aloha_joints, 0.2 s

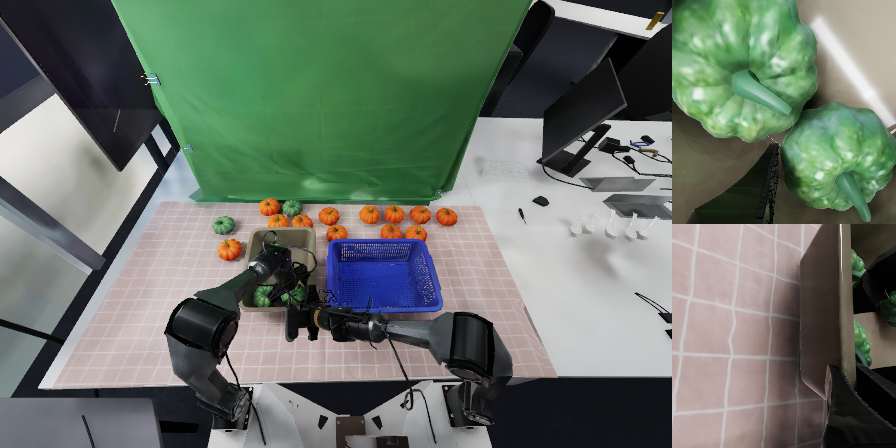R joints 68 108 -69 -45 19 5, 223 139 87, 43 52 -74, 85 5 53, 12. L joints -20 99 -61 -6 54 -64, 291 174 47, 1 -8 -100, 74 -67 6, 87. Camera -68 57 852, 62 -3 -78, -1 -100 3
[-0.355, 1.726, -1.067, -0.110, 0.944, -1.115, 0.88, 1.188, 1.877, -1.202, -0.790, 0.329, 0.093, 0.12]

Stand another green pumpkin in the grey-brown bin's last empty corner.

[-0.360, 1.706, -1.089, -0.089, 0.973, -1.108, 0.88, 1.188, 1.877, -1.202, -0.790, 0.329, 0.093, 0.06]
